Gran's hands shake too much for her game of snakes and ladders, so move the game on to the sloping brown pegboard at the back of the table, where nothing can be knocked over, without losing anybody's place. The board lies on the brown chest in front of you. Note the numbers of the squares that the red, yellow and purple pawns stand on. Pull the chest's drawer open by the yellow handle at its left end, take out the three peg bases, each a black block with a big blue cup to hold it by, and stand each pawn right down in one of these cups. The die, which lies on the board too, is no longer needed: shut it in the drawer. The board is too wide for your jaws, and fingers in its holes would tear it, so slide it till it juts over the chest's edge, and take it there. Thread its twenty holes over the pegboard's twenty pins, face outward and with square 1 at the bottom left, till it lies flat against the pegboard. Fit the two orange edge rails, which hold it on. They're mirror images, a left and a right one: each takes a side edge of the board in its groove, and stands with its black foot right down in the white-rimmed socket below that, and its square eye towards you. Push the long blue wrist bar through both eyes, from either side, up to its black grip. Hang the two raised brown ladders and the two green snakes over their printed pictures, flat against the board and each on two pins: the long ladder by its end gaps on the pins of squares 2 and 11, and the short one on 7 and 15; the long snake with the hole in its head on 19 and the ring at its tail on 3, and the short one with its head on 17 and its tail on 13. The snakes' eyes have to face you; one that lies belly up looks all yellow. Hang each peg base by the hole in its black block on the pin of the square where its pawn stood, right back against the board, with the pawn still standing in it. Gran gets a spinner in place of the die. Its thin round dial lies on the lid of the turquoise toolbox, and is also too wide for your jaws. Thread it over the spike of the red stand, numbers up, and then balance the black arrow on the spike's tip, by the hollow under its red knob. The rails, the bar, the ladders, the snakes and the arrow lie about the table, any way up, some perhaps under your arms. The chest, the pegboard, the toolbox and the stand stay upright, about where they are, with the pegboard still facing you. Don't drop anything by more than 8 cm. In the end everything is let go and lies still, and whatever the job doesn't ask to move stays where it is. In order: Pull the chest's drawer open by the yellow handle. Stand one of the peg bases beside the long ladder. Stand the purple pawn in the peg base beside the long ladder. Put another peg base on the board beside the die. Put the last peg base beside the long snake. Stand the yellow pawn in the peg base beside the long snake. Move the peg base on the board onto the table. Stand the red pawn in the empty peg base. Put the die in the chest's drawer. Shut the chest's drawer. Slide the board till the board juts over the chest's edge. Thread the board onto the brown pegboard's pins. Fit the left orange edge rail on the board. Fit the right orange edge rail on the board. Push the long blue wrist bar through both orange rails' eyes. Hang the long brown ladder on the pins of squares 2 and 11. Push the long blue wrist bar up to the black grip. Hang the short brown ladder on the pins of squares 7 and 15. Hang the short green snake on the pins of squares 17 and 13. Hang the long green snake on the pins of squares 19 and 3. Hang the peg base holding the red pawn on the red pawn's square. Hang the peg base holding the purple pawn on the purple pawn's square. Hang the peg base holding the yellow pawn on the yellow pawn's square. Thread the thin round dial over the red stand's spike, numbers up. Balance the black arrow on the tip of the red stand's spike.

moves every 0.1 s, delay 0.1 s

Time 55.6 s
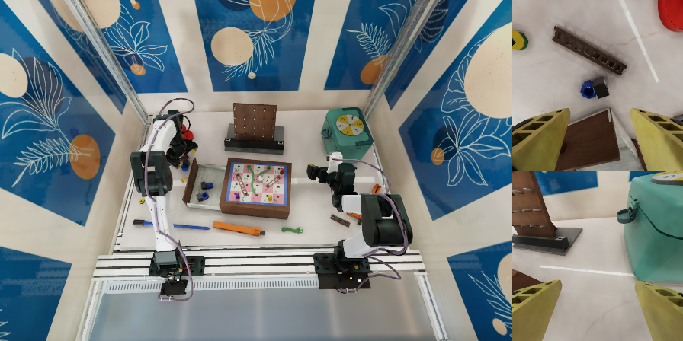C560 R567725392478542588597515517093 L420732400500600499561501579076

L544451482504526500491
L539455482505525500495
L527465484503519500500
L527468482503519500494
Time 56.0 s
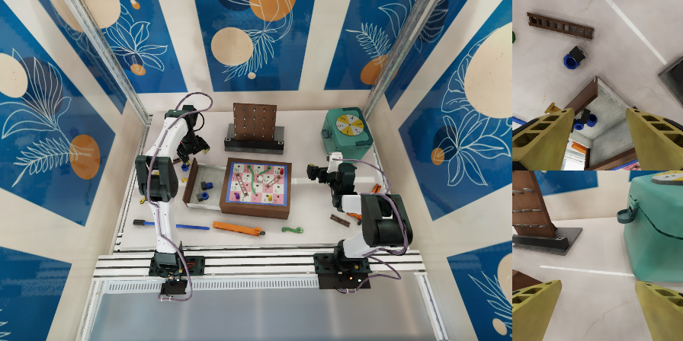C560 R567725392478542588597515517093 L434721397500600502580499560066

L529469479503521500494
L523472482503517500500
L527471478503519500495
L528471475503521500495
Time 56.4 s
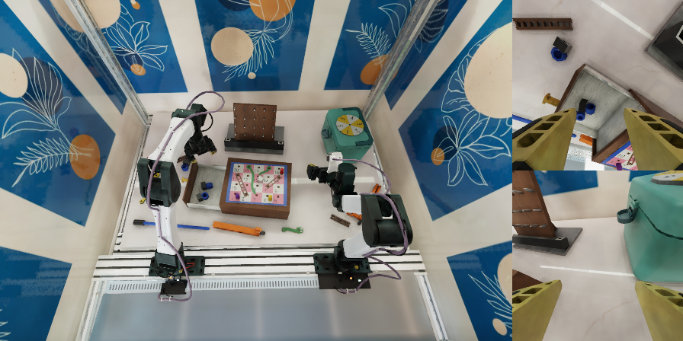C560 R567725392478542588597515517093 L442716394501600504589498546061

L531470470503524500493
L535469468504526500495
L533469466504527500493
L530471466504527500495
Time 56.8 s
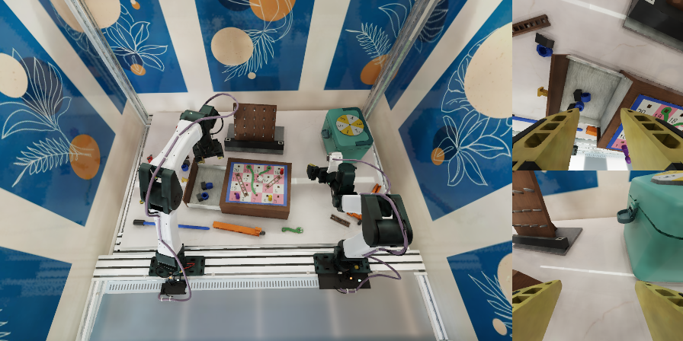C560 R567725392478542588597515517093 L452711388501600506597497525053

L527473465504527500492
L526474465504527500494
L525475464504527500494
L523475463504527500500
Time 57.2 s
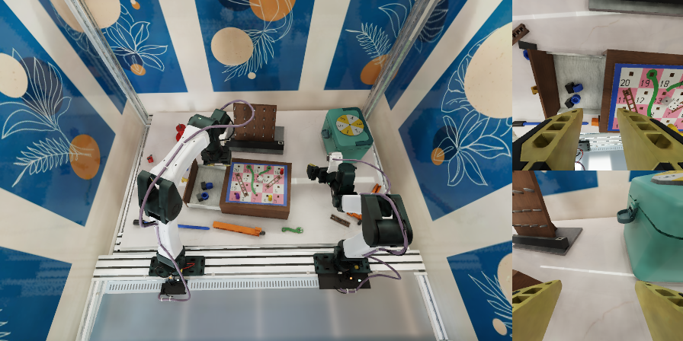C560 R567725392478542588597515517093 L463705378504600508600497494042

L521477462504527500500
L519478462504527499500
L518480462504527499500
L517481461504527499500
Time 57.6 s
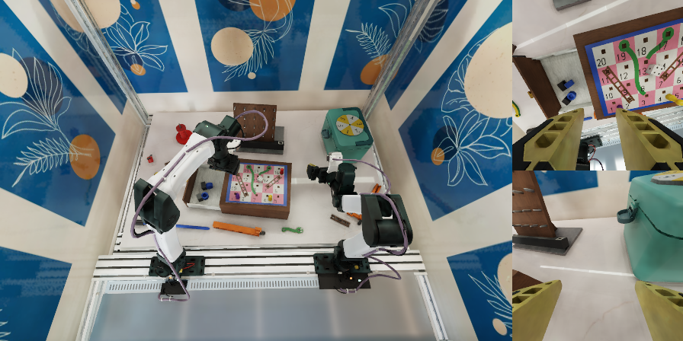C560 R567725392478542588597515517093 L472700368506599510594498466040

L516483461504527499500
L515485461504527499500
L511495466504523499500
L509503473504519498500
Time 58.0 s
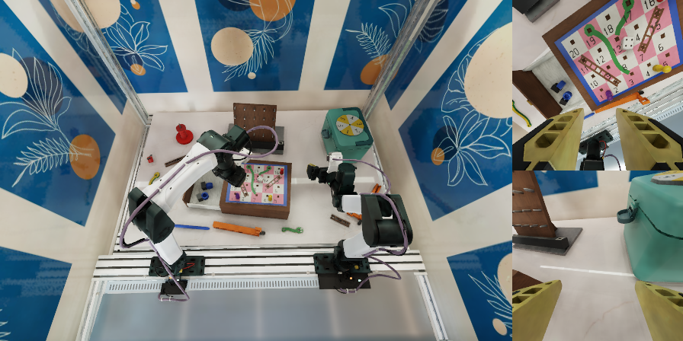C560 R567725392478542588597515517093 L478698357508599510582499442040

L508507481504515498500
L509500492505510496500
L510498500506506494500
L508498503506503494500
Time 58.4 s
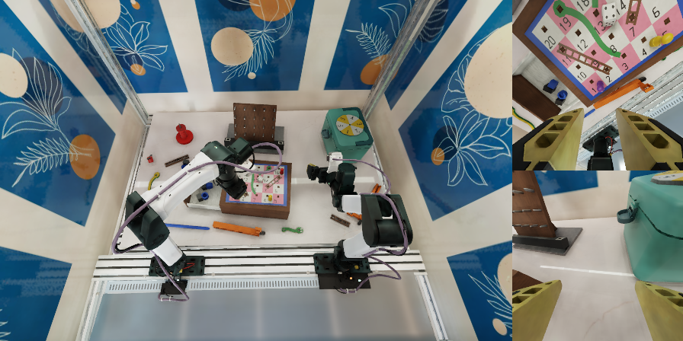C560 R567725392478542588597515517093 L478703350506600507573500431040

L507500502506502494500
L507500502505502495500
L507499502505501494500
L507498503505501494500
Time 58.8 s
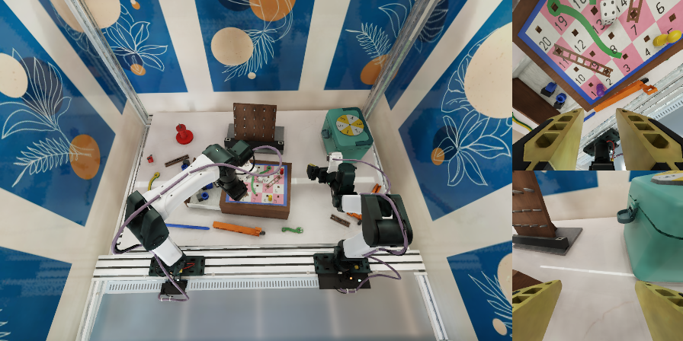C560 R567725392478542588597515517093 L479706350506600508572501430040

L507498502505501495500
L507496502505501495500
L507493502505501495500
L506492501505501495500
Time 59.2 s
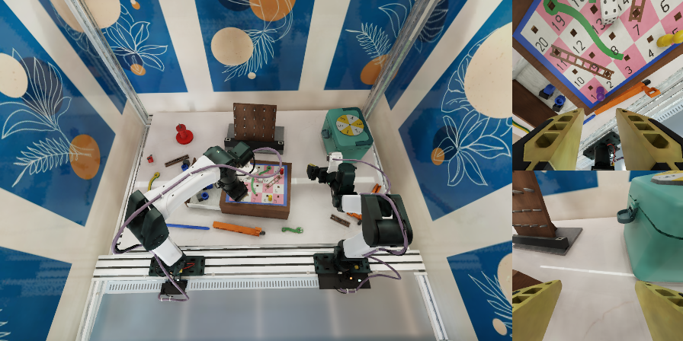C560 R567725392478542588597515517093 L479708351507599508572501430040

L506491501505501495500
L506491500504501495500
L506490500504501495500
L505490500504501495500
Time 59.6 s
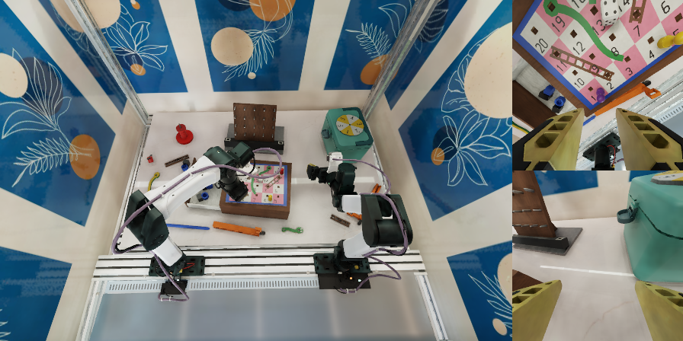C560 R567725392478542588597515517093 L479709351507599508572501430040

L505490500504501495500
L505490500504501495500
L505490500504501495500
L505490500504501495500
L505491500504501496500
L505495499502501497500
L504499499
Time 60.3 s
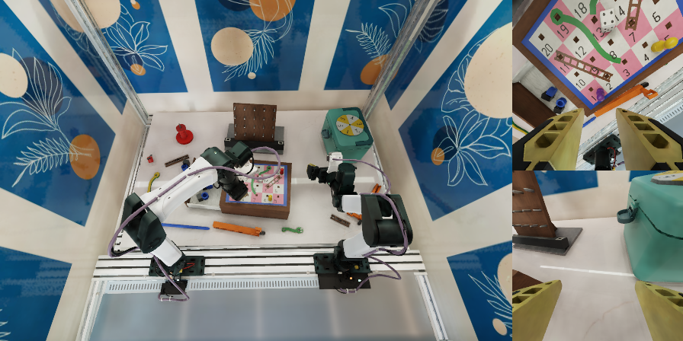C560 R567725392478542588597515517093 L480706351510599512571501430040

L502501499
L502501499
L502501499
L502500499
L502500499
L502500499
L502500499
L502500499
L502500499
hold
L505506505502500498490
L509512510504500496490
L508511509504500497494
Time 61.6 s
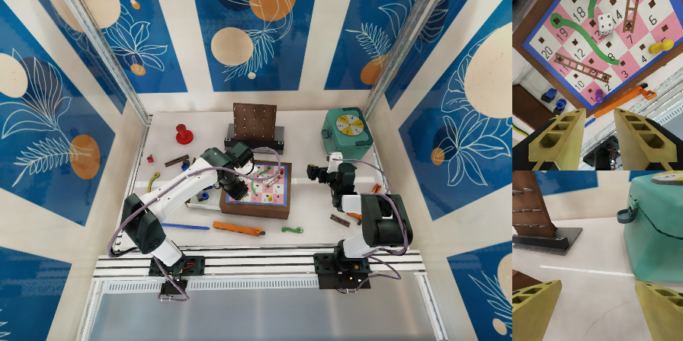C560 R567725392478542588597515517093 L481707351511599513571501430033

L507512508503500497500
L506512507502500498500
L504513505
L502512503
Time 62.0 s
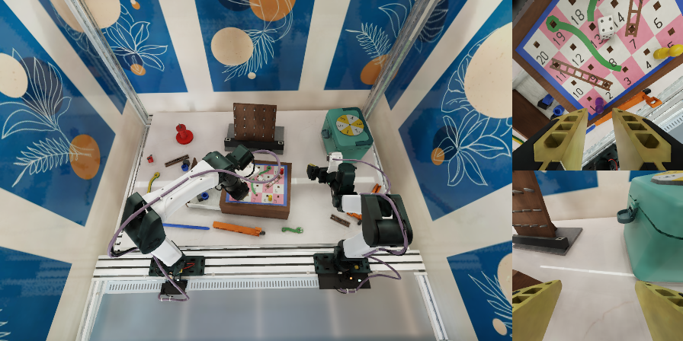C560 R567725392478542588597515517093 L482711353513598515571501429030

L500511501499500501500
L498512499
L498511499498500502500
L497512498498500502500
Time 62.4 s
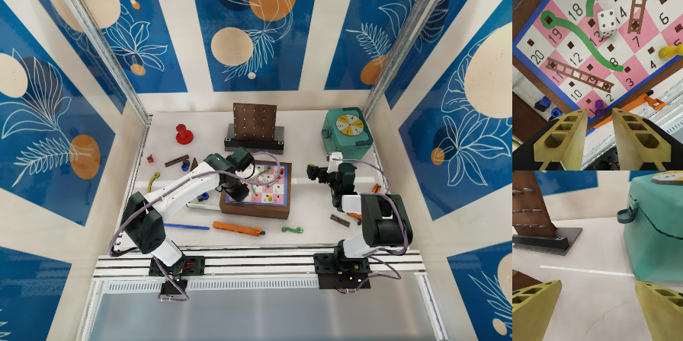C560 R567725392478542588597515517093 L482713353513598515571501429030

L497512498498500502500
L498510499498500502500
L499507500
L500505501
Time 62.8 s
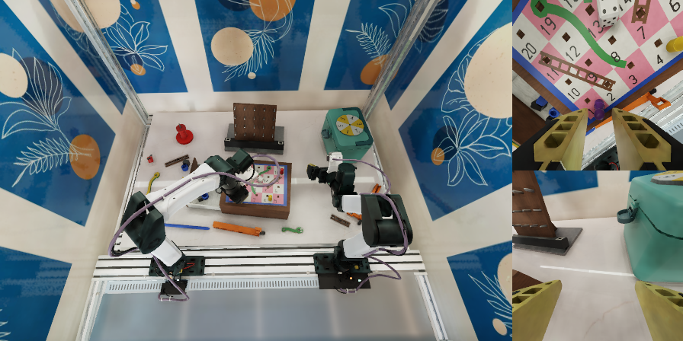C560 R567725392478542588597515517093 L481716352512598514571501429030

L500505501
L500505501
L500505501
L500505501
L500505501
L500504501
L500502501
hold
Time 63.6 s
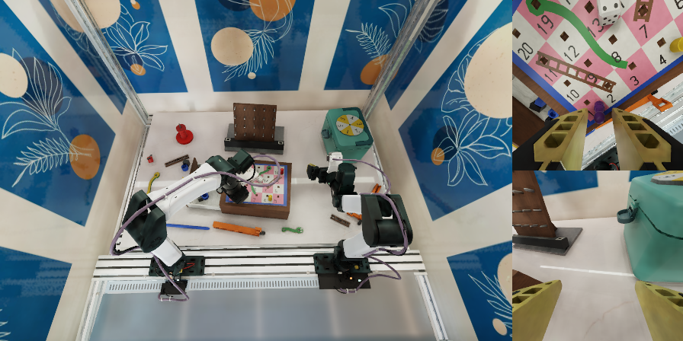C560 R567725392478542588597515517093 L481717352511599513571501429030

hold
hold
L500499501500499500470
L500499501500499500470
L500499500500499500488
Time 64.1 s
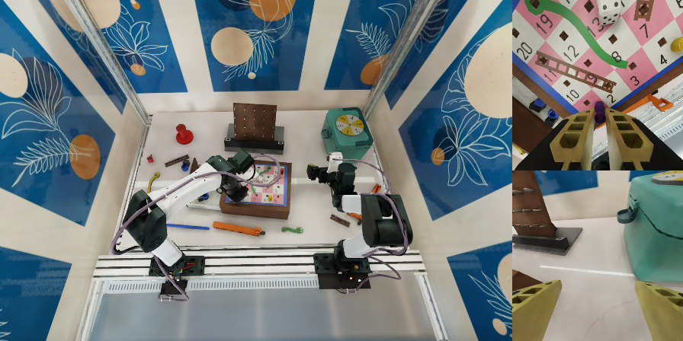C560 R567725392478542588597515517093 L481717352511599513571501429013

L500499500500499500488
L500499500500499500488
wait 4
L500489500
L500479500
L494465505500498500490
L487457507499497500490
L474465511498494501490
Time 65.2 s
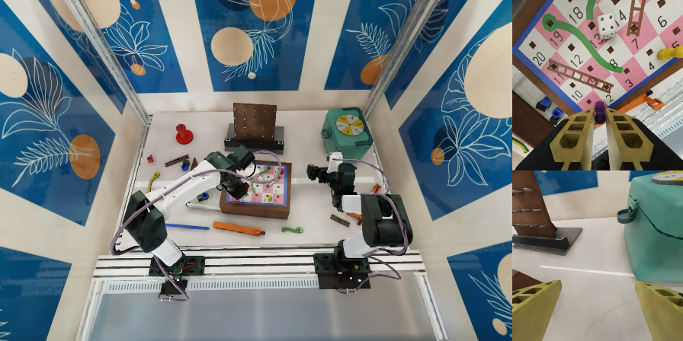C560 R567725392478542588597515517093 L482710354513598515571501430013

L462477514496492502490
L457486515495492503490
L458487516496493502490
L462488518497493500490
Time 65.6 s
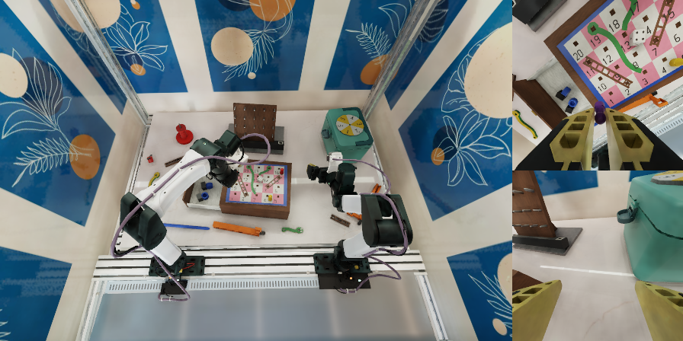C560 R567725392478542588597515517093 L472703361510598516579502438013

L463490518497493500490
L464493518497494499490
L465494519497494499490
L466495519497494498490
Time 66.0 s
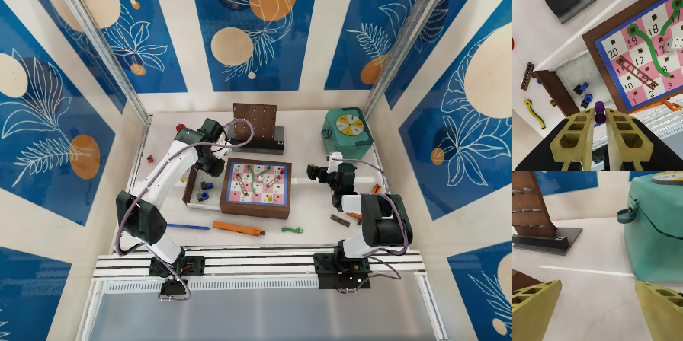C560 R567725392478542588597515517093 L459701370508598517585502448013

L466497520497494498490
L466498520498494498490
L466500520498493498490
L467502520498493498490
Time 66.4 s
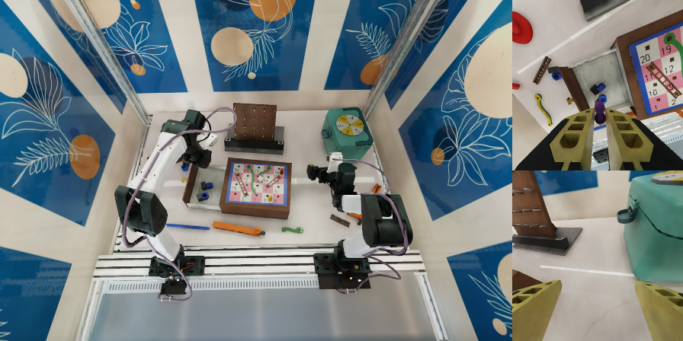C560 R567725392478542588597515517093 L446701378506598517591502458013

L468505520498493497490
L469507521498494497490
L469511521499494497490
L470513523500494497490
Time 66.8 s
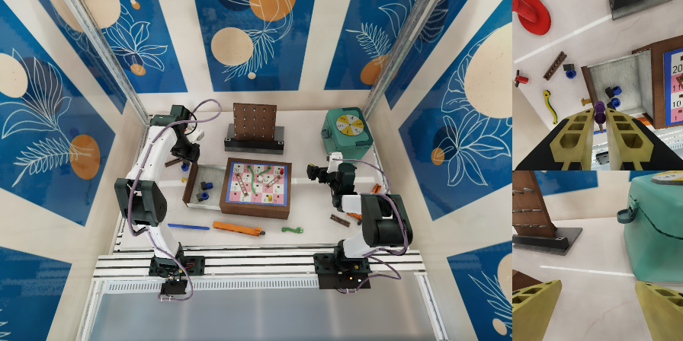C560 R567725392478542588597515517093 L434704385504599515595501468013

L471515523501494497490
L473518526503494498490
L474521527504494498490
L475523528504495498490
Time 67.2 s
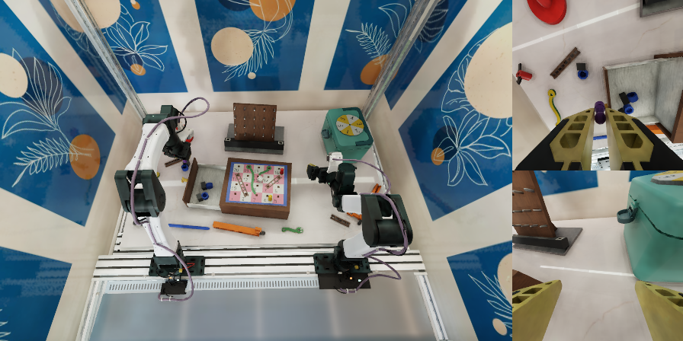C560 R567725392478542588597515517093 L424711391503599513597500477013

L479526524503496498490
L483527521503497498490
L488523517504498498490
L491521513503499498490
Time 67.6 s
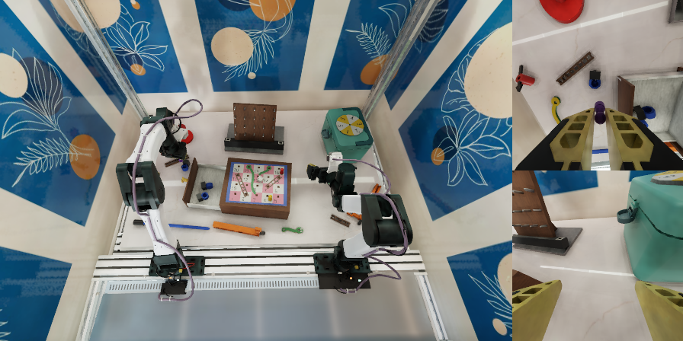C560 R567725392478542588597515517093 L417719396502599513598500482013

L494517507502499497490
L497518504
L499517501
L500517501
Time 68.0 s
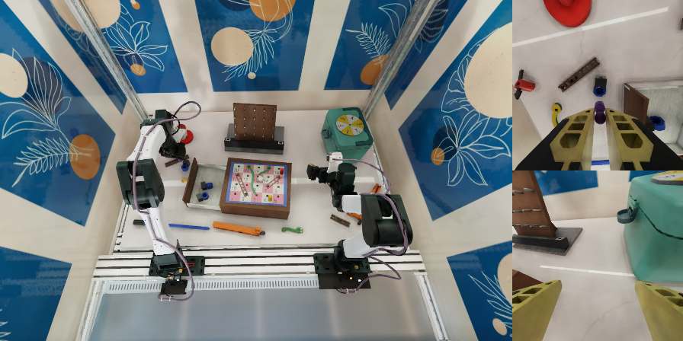C560 R567725392478542588597515517093 L415724399502599516599500484013

L500516500
L500516500
L500515500
L500515500
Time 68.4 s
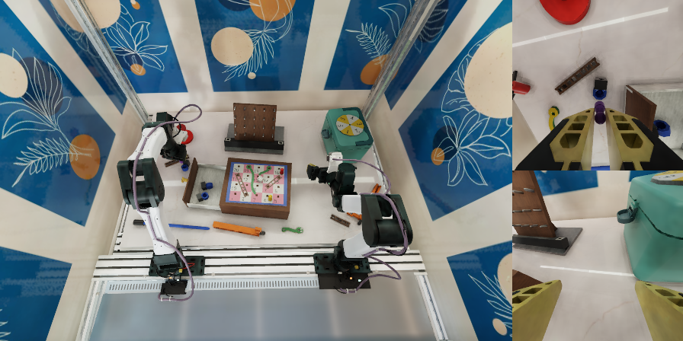C560 R567725392478542588597515517093 L415727399502599517599500484013

L500513500
L500511499
L500508499
L500507498
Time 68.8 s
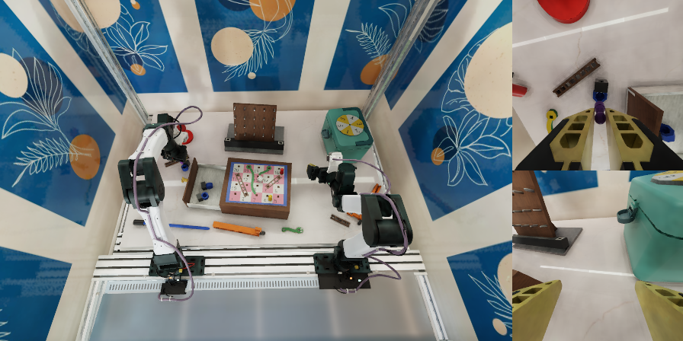C560 R567725392478542588597515517093 L415729400502599517599500484013

L500507497
L500507497
L501507497
L500507497
L500506497
L500506497
L500506497
L500506497
L501506497
L500506498
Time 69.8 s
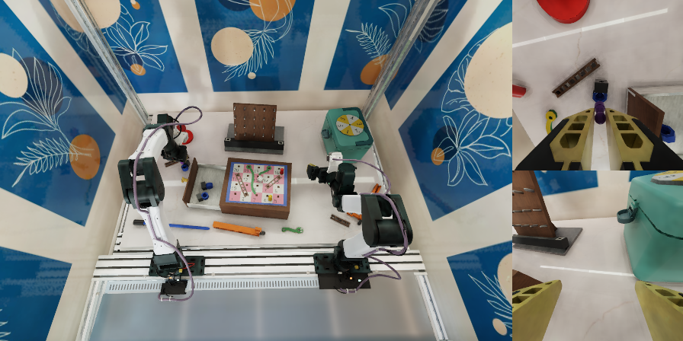C560 R567725392478542588597515517093 L415730400503598517599500484013

L501504499
L501503499
L500503499
L500503499
L500502499
L500502499
L500502499
L500502499
L500502499
L500502499
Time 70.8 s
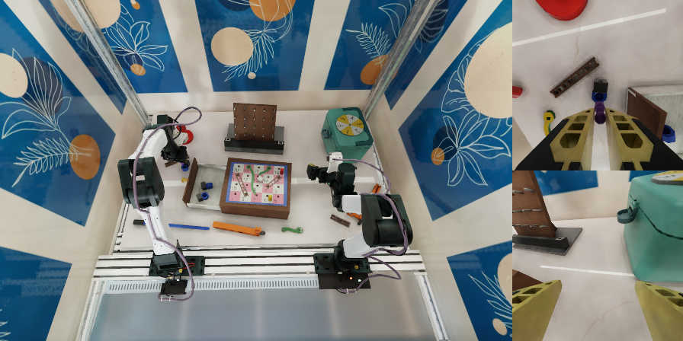C560 R567725392478542588597515517093 L415730399504599517599499484013

hold
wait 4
L500504501
L501508501
L501510501499500500490
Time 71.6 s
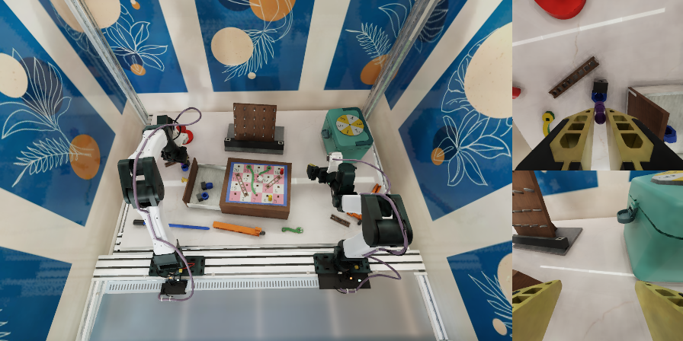C560 R567725392478542588597515517093 L415731399505599516599498484013

L501510501
L501508503
L501507503499500500490
L501506502
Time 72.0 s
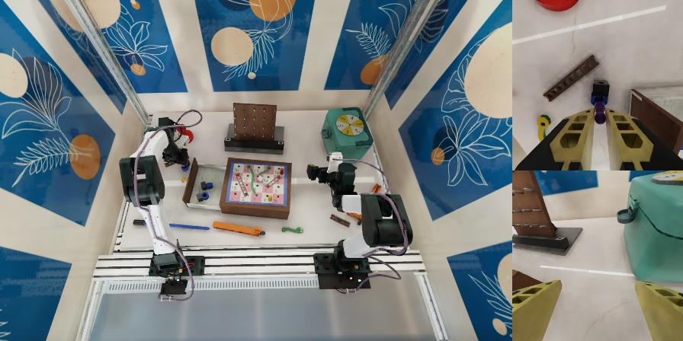C560 R567725392478542588597515517093 L415735399505599515599498484013

L502503502
L501499503
L501497503
L501497503
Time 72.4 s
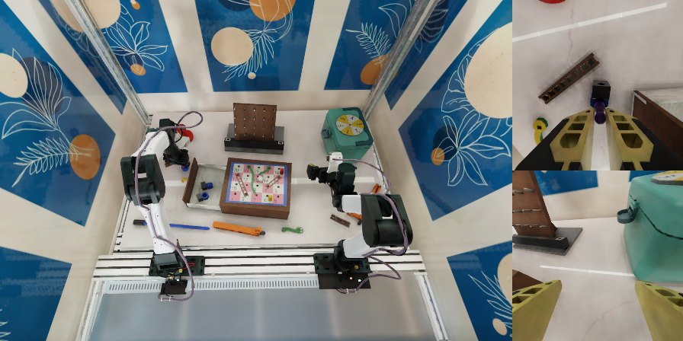C560 R567725392478542588597515517093 L415737399505599513599497484013

L501497503
L501497502
L501497502
L501497502
L501497502
L502497502
L501497502
L501497502
L501497502
L501499503
L501501503
L501500503
L501500503
L502500502
L501500502
L501500502
L501500502
L502500502
L501500502
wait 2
L501499502
L501499502
L500499502
L501499502
L502499502
L501499502
hold
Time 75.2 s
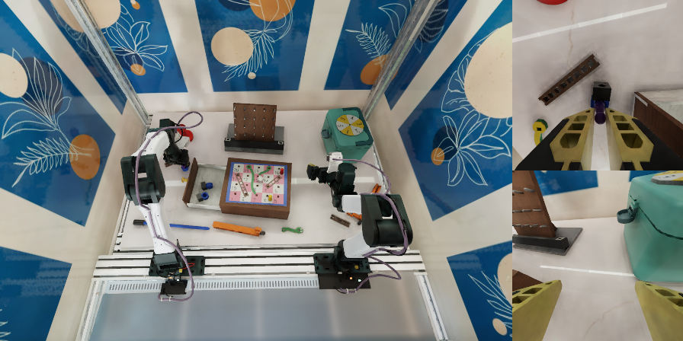C560 R567725392478542588597515517093 L415737399505599514599497484013

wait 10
L500500501
L501502501
L501504500
L501506500
L501509499
L502512497
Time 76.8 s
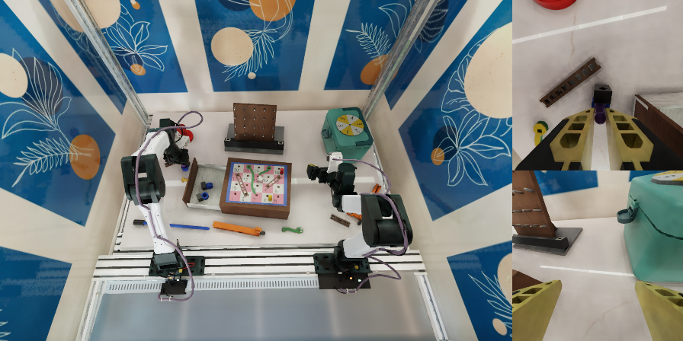C560 R567725392478542588597515517093 L415738400505599515599497485013

L502512497
L502511497
L502511495
L502511494
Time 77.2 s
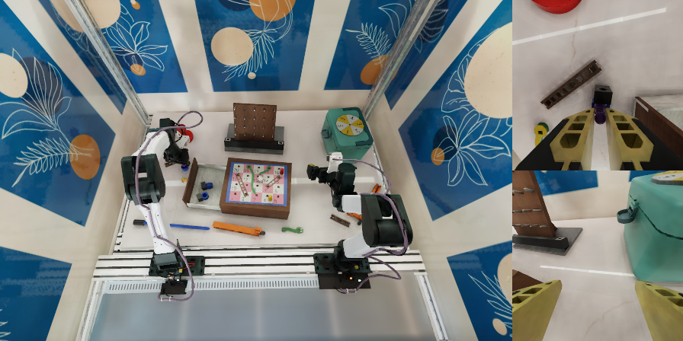C560 R567725392478542588597515517093 L415738401505599516599498485013

L502511494
L502511494
L502512494
L502511494
L502511494
L502511494
L502511494
L502511494
L502511494
L502511494
L501508496499500500490
L501504497
L501501498
L501498499
L501495499
L501492499
L502489497
L502486496
L502486497
L501486497
L500486497
L500486497
L500486497
L500486497
L500486497
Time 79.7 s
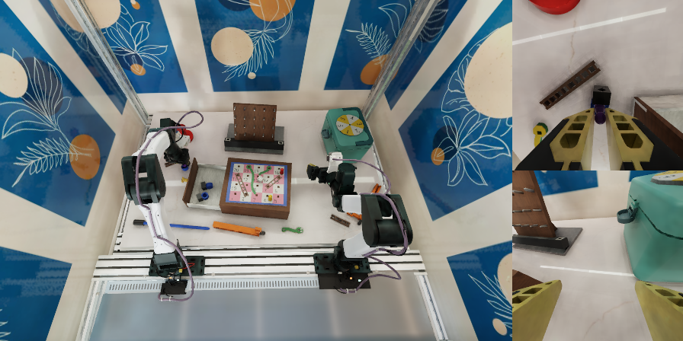C560 R567725392478542588597515517093 L415737401505599516599498485013

L500487497
L500490497
L500491498
L500492499
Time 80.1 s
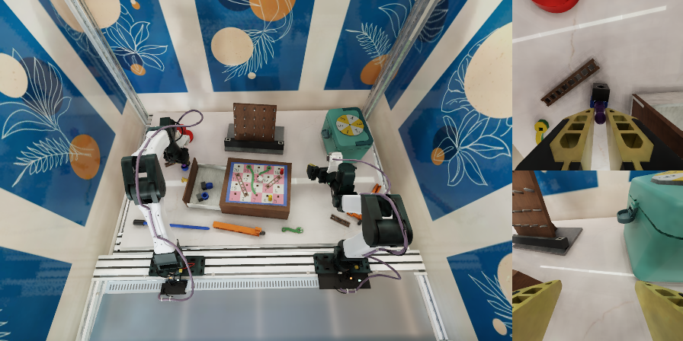C560 R567725392478542588597515517093 L415736401505599514599497485013

L500491500
L500491501
L500491501
L500491501
L500491501
L500491501
L499492501
L499492502
L499493502
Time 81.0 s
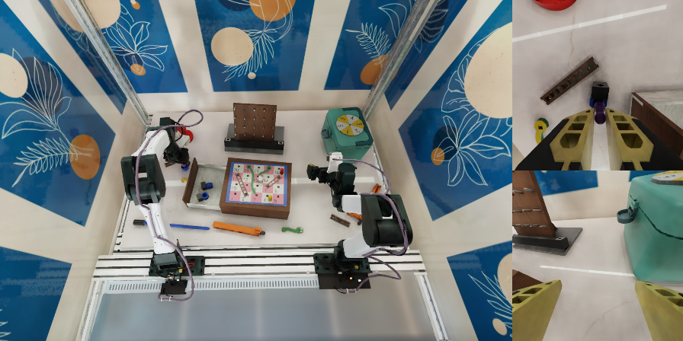C560 R567725392478542588597515517093 L415736400505599514599497485013

L500495501
L500496500
L499496500
L499496500
L499496500
L499496500
L499496500
L500497500
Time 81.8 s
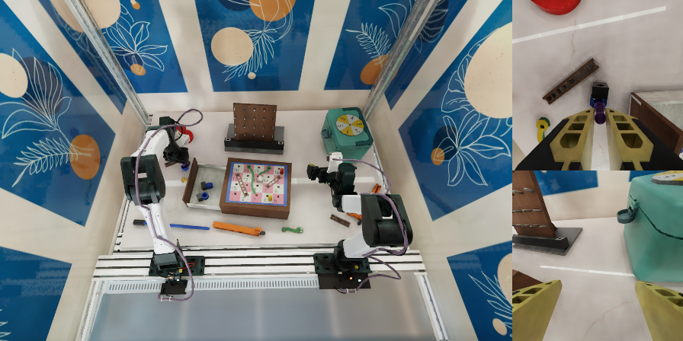C560 R567725392478542588597515517093 L415735400505599515599497485013

hold
hold
L499502499
hold
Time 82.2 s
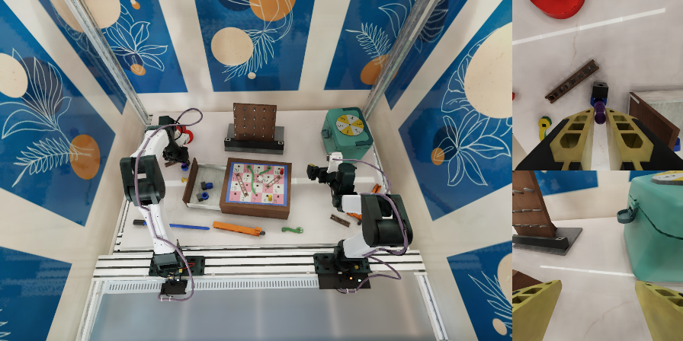C560 R567725392478542588597515517093 L415734401505599516599498485013

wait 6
L500504499
L500506499
L500507498
L499509498
L500509497
L500508498
L500507499
L499507500
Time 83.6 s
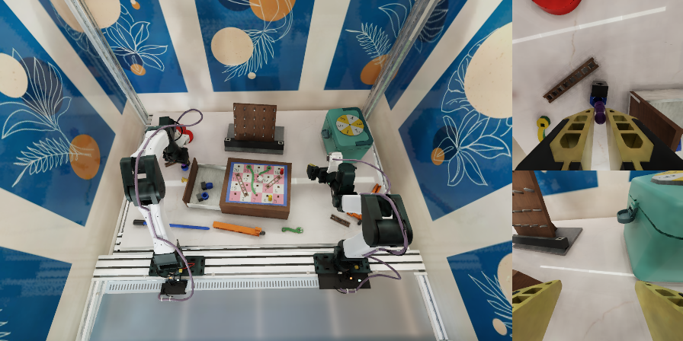C560 R567725392478542588597515517093 L415734400505599515599497485013

L499507500
L499507500
L499507500
L500507500
L500507500
L500507500
L499507500
L499507500
L499506500
L500505501
L500505501
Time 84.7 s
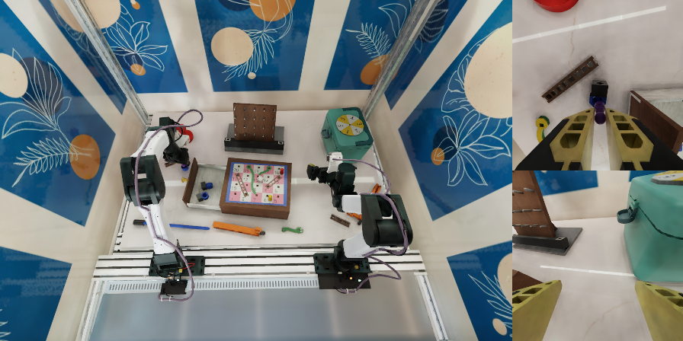C560 R567725392478542588597515517093 L415735400505599515599497485013

L499504501
L499504501
L499504501
L499504501
L499504502
L500504502
L500503502
L500503501
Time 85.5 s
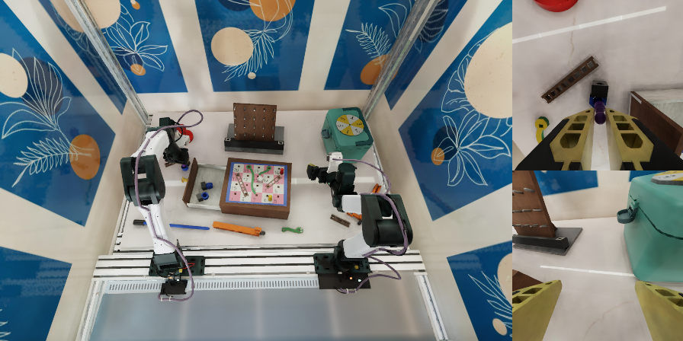C560 R567725392478542588597515517093 L415735400505599515599497485013

L499503500
L499503500
L500503500
L500503501
L500503500
L499503501
L500503500
L500503501
L500503501
L499504501
L499505501
L498506502
L499506501
L499506501
L500506501
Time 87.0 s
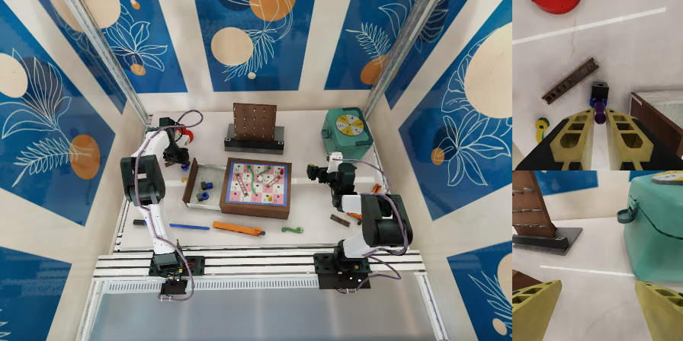C560 R567725392478542588597515517093 L415735400505599516599498485013

L500506500
L500506500
L500506500
L500506500
L500506500
L499506500
L500505500
L500505499
L500505499
L500505499
L499506499
L498506499
L498506499
L499506499
L499506499
L500506499
L500505499
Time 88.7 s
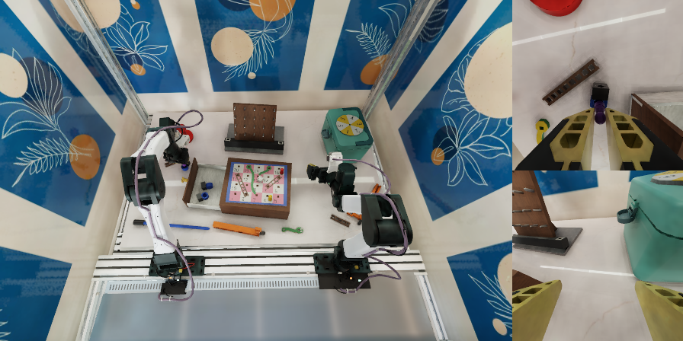C560 R567725392478542588597515517093 L415736401505599516599498485013

L500505499
L500505499
L500505499
L500505499
L500505499
L500504499
L499502499
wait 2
